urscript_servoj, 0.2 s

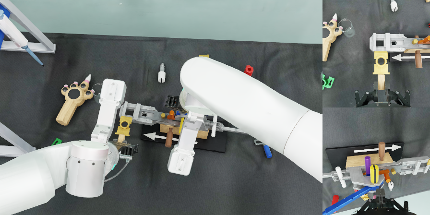R joints 93 6 -108 -63 -13 -23 57, 547 27 138, 29 13 -95, 8 98 15, 0. L joints -75 53 96 -112 -127 21 58, 464 166 106, 51 -6 -86, -10 -99 1, 14. Camera 141 45 955, 45 4 -89, 8 -100 0
servoj([1.6244, 0.1016, -1.8920, -1.0937, -0.2200, -0.4029, 1.0022]) # right
rq_move(255) # right
servoj([-1.3107, 0.9289, 1.6673, -1.9473, -2.2175, 0.3645, 1.0122]) # left
rq_move(206) # left

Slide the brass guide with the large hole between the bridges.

servoj([1.6153, 0.0994, -1.8970, -1.0901, -0.2274, -0.3981, 0.9950]) # right
servoj([-1.2935, 0.9487, 1.6778, -1.9926, -2.1935, 0.3310, 1.0218]) # left
rq_move(255) # left
